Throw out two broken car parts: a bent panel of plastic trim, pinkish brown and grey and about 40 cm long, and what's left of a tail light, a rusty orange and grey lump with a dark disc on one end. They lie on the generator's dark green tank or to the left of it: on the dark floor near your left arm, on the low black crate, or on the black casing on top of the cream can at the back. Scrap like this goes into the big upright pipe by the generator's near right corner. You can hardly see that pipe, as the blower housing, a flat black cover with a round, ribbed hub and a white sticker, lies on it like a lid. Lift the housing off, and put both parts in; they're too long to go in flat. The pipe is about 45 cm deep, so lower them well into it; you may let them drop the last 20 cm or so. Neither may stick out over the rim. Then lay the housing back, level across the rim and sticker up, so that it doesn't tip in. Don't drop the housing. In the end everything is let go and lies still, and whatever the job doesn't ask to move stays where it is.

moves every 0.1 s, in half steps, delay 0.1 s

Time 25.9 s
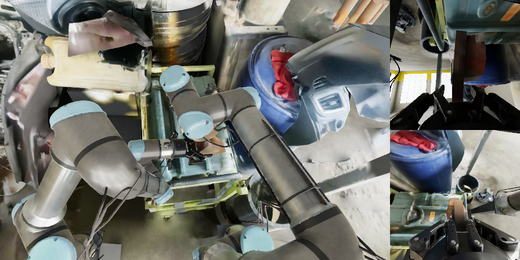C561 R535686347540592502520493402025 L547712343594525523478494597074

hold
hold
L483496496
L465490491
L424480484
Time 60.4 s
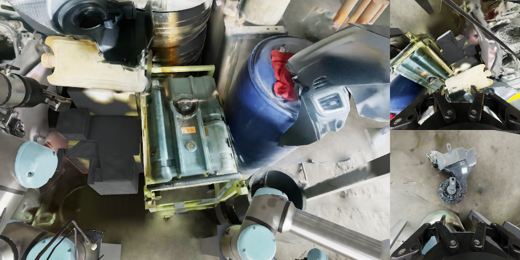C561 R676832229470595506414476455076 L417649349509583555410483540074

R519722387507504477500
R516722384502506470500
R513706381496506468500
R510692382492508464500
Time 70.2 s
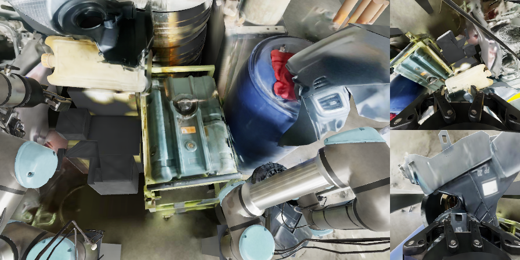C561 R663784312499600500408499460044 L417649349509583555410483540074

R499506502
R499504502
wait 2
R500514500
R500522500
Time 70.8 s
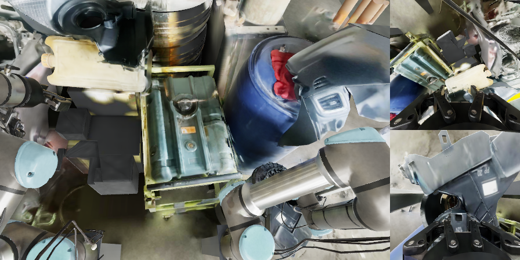C561 R663785312499600500408499460044 L417649349509583555410483540074

R500534500
R500542500
R500544500
R500544500
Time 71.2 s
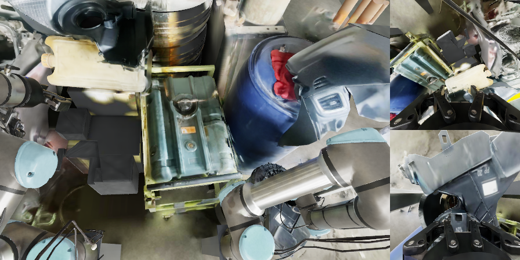C561 R663788312499600500408499460044 L417649349509583555410483540074

R500534500
R500522500
R500514500500500500531
R500506500500500500531
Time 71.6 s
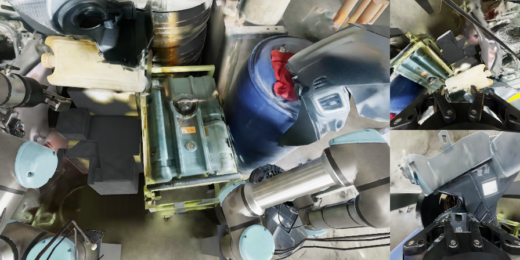C561 R663793312499600500408499460044 L417649349509583555410483540074

R500504500500500500531
R501502498500500500531
R501500498500500500530
R498502499500500500515
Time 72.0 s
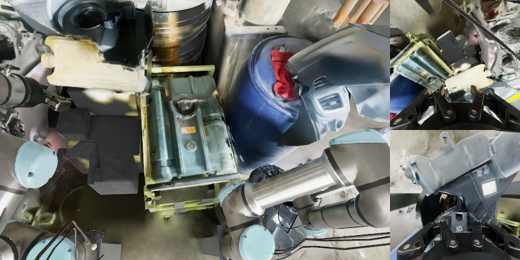C561 R663793312499600500408499460067 L417649349509583555410483540074

hold
hold
hold
hold
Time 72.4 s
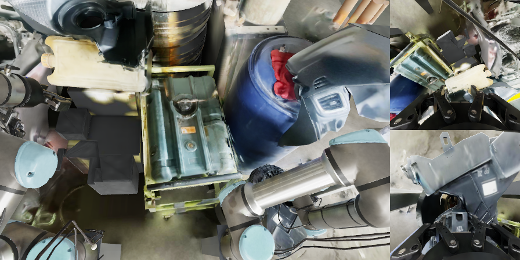C561 R663793312500600501408500460075 L417649349509583555410483540074

hold
hold
hold
hold
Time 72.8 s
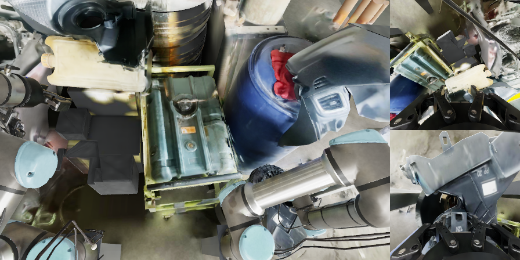C561 R663793312499600500408499460075 L417649349509583555410483540074

R500482500
R500466500
R502428501
R504396501
R503356500
R503326500
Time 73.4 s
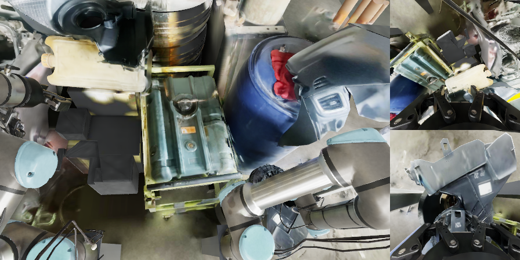C561 R663786312499600500408499460075 L417649349509583555410483540074

R502320501
R500322500
R500350500
R500376500
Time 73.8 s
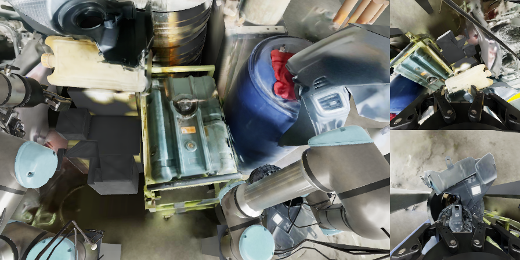C561 R663766312499600500408499460075 L417649349509583555410483540074

R502416501
R502446501
R502470501
R502484501
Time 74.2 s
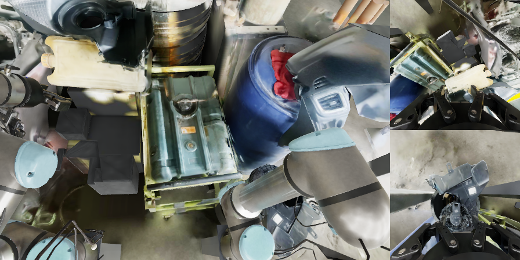C561 R662755312499600500408499460075 L417649349509583555410483540074

R504490501
R504494501
R504494501
R504494501
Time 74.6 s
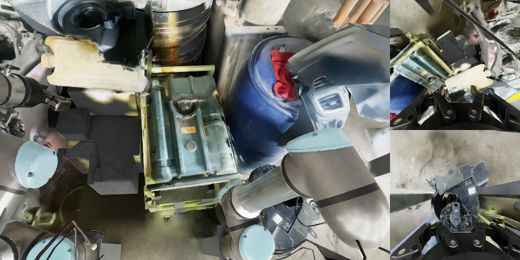C561 R663754312499600500408499460075 L417649349509583555410483540074

R504496501
R503496503
R503496503
R503496503
R503496503
R503496503
R502496501
R502496501
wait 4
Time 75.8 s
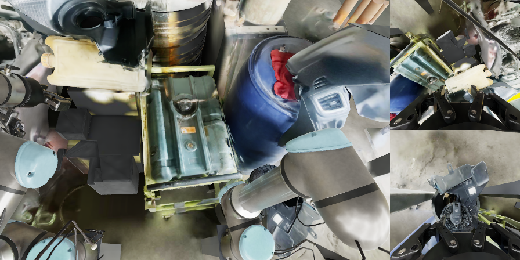C561 R663753312499600500408499460075 L417649349509583555410483540074

hold
hold
hold
hold
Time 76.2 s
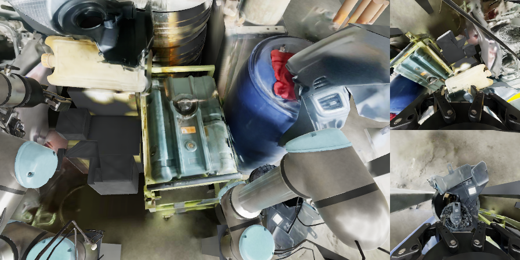C561 R663753312499600500408499460075 L417649349509583555410483540074

hold
hold
hold
hold
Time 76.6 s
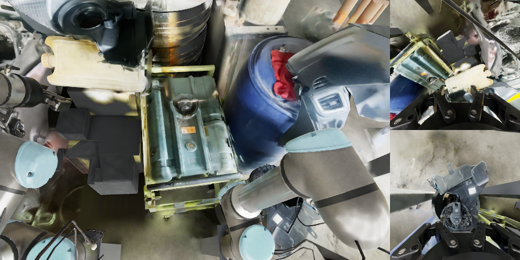C561 R663753312499600500408499460075 L417649349509583555410483540074

hold
hold
hold
hold
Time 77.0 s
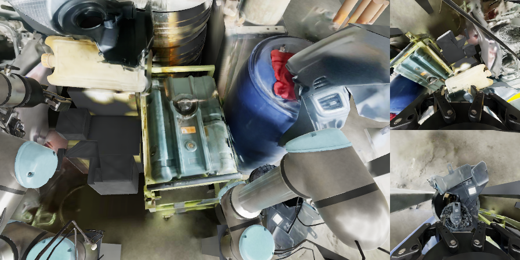C561 R663753312499600500408499460075 L417649349509583555410483540074

done
